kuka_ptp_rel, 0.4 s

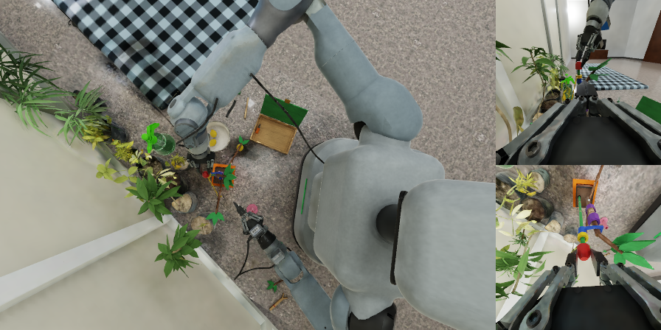R joints 38 47 -83 97 -130 25 50, 450 -40 412, -6 50 -86, -99 -15 -1, 25. L joints 99 -42 -6 -121 -19 -23 -3, 328 54 403, 76 -65 0, -65 -76 0, 0. Camera 286 -44 1251, 2 -6 -100, -99 -15 -1

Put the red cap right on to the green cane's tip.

R: PTP_REL {A1 -0.63, A2 0.25, A3 -0.23, A4 -0.28, A5 -0.15, A6 -0.38, A7 -0.55}
R: GRIP(17.9)
